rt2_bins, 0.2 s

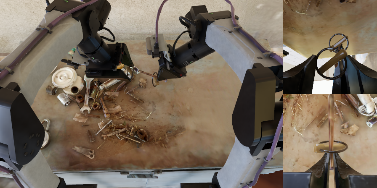R 347 -71 115, -9 75 -66, 99 11 -1, 5. L 338 31 159, 2 -32 -95, 98 -17 8, 46. Camera 6 -6 692, 44 -1 -90, -1 -100 0

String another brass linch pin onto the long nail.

0 128 128 128 128 128 128 255 127 126 128 128 127 128 166
